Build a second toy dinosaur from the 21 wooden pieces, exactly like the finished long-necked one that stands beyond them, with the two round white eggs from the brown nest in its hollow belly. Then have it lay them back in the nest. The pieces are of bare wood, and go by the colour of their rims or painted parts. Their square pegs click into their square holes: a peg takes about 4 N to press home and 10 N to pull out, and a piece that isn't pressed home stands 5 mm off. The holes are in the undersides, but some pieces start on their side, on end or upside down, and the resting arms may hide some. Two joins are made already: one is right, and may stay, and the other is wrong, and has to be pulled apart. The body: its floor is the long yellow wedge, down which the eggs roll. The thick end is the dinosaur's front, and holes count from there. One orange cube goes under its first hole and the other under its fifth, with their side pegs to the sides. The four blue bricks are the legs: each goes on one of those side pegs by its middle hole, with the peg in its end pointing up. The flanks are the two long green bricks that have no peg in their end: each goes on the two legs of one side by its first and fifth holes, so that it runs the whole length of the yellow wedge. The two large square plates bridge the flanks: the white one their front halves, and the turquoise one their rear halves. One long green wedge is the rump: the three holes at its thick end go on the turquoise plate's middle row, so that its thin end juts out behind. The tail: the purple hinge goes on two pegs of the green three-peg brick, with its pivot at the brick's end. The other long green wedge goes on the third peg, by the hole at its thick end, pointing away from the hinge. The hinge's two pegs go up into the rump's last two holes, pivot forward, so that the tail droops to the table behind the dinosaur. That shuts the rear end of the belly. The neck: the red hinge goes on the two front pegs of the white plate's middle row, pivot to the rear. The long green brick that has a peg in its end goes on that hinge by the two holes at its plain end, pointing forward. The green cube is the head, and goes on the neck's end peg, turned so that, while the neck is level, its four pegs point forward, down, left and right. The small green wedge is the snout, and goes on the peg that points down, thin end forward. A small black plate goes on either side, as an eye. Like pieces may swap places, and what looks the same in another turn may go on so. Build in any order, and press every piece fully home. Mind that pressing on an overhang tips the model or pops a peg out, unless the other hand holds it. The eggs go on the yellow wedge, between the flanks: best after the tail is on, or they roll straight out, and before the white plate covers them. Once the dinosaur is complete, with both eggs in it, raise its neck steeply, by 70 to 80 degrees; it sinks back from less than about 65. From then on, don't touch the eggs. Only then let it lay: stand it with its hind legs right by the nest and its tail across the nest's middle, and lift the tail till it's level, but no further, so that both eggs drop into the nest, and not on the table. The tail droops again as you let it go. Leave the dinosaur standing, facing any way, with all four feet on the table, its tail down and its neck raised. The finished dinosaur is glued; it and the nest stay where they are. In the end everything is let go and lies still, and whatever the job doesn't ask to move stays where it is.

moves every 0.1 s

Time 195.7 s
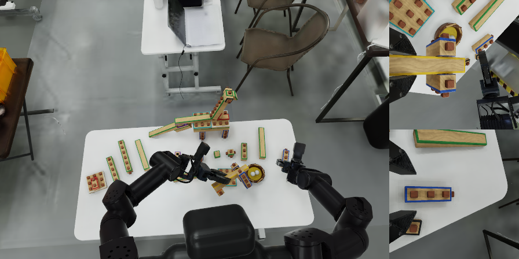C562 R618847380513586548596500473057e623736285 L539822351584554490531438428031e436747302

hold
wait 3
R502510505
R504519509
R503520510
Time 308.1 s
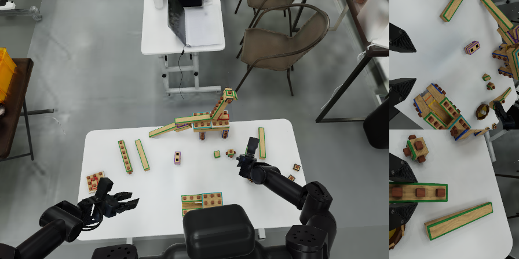C562 R569847387519586548594499465031e602747298 L434807327555575536576474440042e380696247

R501492472500518501490
R501492472500518501490
R501493472500518501490
R501495472500518501490e495515480
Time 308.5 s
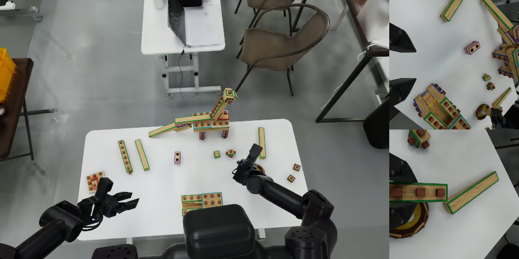C562 R571844376531586541581499442031e602751292 L434807327555575536576474440042e380696247

R500497472500518501490e491516481
R499500471500519502490
R499502472500519502490
R499502473500519501490
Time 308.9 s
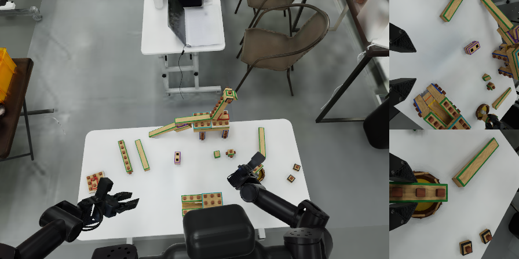C562 R573844365541586531562499421031e598756286 L434807327555575536576474440042e380696247

R500504472500518501490
R500506473500518501490
R502509472500519500490
R501509473500519500490
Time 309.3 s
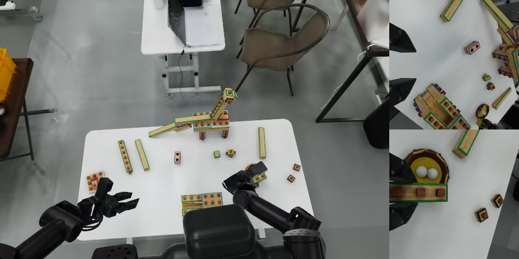C562 R575846354548586520539500408031e592761282 L434807327555575536576474440042e380696247

R501510472500519501490
R501510473500519501490
R501513474500517500490
R500513479500514500490
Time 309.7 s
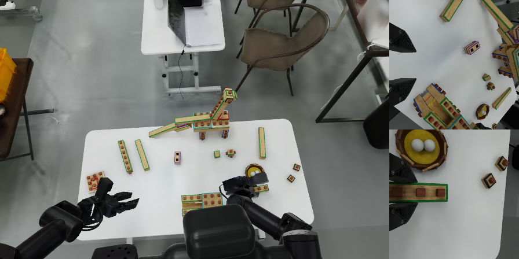C562 R576850344551586508515500401031e585764278 L434807327555575536576474440042e380696247

R500510484499511501490
R500510491500507501490
R500511495500504500490e487503496
R500510497
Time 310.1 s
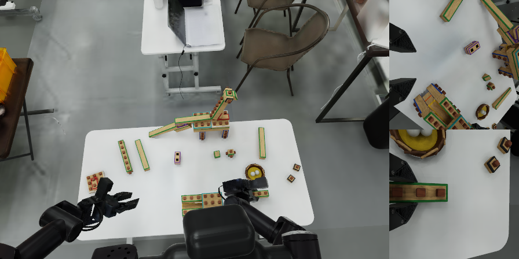C562 R576855340551586503506500400031e580765277 L434807327555575536576474440042e380696247

R499508498500502500490
R500507498
R499507500
R500507501
